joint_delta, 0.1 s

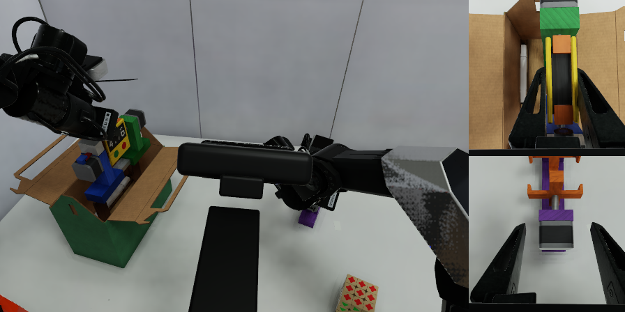R joints 48 107 -78 33 -46 54, 337 -142 119, 73 -26 -64, -34 -94 0, 56. L joints -18 82 -98 59 7 -6, 287 258 266, 68 -8 -73, -14 -99 -1, 24. Camera -154 -37 593, 77 10 -63, 13 -99 0

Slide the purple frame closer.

R485508522480493486501 L490494498475507494476
